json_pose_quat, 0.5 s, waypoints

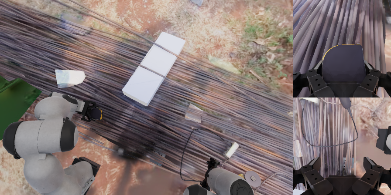R 332 -300 424, 2 -1 -100, -100 -4 -2, 85. L 371 412 111, 12 -60 -79, -98 -21 2, 75. Camera 334 6 1292, 24 11 -96, 42 -91 0
{"right": {"position": [0.332, -0.300, 0.424], "rotation": [0.004, -0.720, 0.694, -0.008], "gripper": 0.085}, "left": {"position": [0.371, 0.412, 0.111], "rotation": [0.208, 0.739, -0.591, 0.246], "gripper": 0.075}}

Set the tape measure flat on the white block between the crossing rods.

{"left": {"position": [0.377, 0.407, 0.164], "rotation": [0.208, 0.740, -0.592, 0.243], "gripper": 0.032}}
